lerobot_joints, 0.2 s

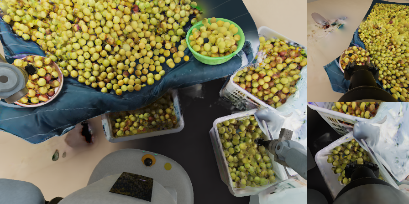R joints 13 31 -116 65 121 -10 -3, 352 -557 238, 20 -2 -98, -13 -99 -1, 29. L joints 10 8 34 -122 -139 3 -69, 371 526 594, 34 42 -84, 74 -67 -3, 40. Camera 175 -23 1357, 24 5 -97, 21 -98 0
{"right_j1.pos": 12.7, "right_j2.pos": 30.5, "right_j3.pos": -115.9, "right_j4.pos": 65.4, "right_j5.pos": 121.0, "right_j6.pos": -9.6, "right_j7.pos": -2.6, "right_grip.pos": 28, "left_j1.pos": 10.0, "left_j2.pos": 7.7, "left_j3.pos": 34.2, "left_j4.pos": -122.1, "left_j5.pos": -139.4, "left_j6.pos": 3.2, "left_j7.pos": -69.0, "left_grip.pos": 39}

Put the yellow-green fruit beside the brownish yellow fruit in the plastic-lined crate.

{"right_j1.pos": 9.1, "right_j2.pos": 33.3, "right_j3.pos": -115.0, "right_j4.pos": 61.3, "right_j5.pos": 122.6, "right_j6.pos": -8.9, "right_j7.pos": -4.0, "right_grip.pos": 24, "left_j1.pos": 10.0, "left_j2.pos": 7.7, "left_j3.pos": 34.2, "left_j4.pos": -122.1, "left_j5.pos": -139.4, "left_j6.pos": 3.2, "left_j7.pos": -69.0, "left_grip.pos": 40}
